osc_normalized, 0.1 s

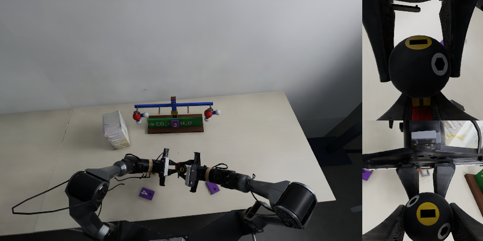R 214 -32 153, 43 76 -49, 88 -22 43, 46. L 234 -17 122, 2 -88 -47, -87 21 -44, 19. Camera -87 -25 983, 56 -3 -83, -9 -100 -3

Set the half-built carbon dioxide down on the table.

[0.000, 0.000, 0.000, 0.000, 0.000, 0.000, 1.00, 0.000, 0.000, 0.000, 0.000, 0.000, 0.000, 0.31]
